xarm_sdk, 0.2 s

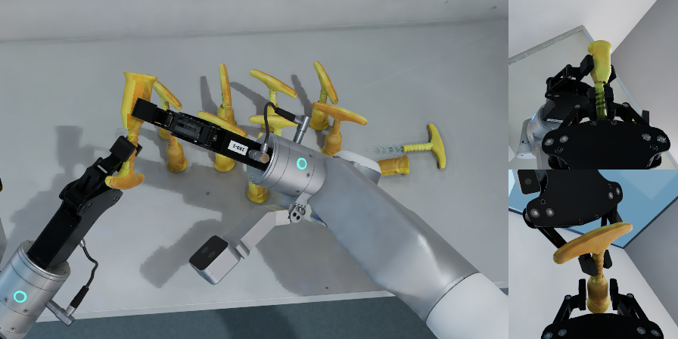R 530 100 355, 4 83 55, -61 -42 67, 28. L 498 119 333, 58 -61 54, -56 19 81, 10. Camera 149 1 870, 52 -1 -85, -1 -100 1
right.set_servo_cartesian([529.8, 100.2, 354.7, 50.8, 29.6, 155.4])
right.set_gripper_position(334)
left.set_servo_cartesian([498.2, 118.7, 332.9, 56.1, -12.9, 52.4])
left.set_gripper_position(118)

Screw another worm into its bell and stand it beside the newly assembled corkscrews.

right.set_servo_cartesian([530.3, 99.8, 355.1, 50.7, 29.5, 155.3])
right.set_gripper_position(0)
left.set_servo_cartesian([494.7, 119.0, 333.7, 59.0, -19.5, 56.6])
left.set_gripper_position(0)
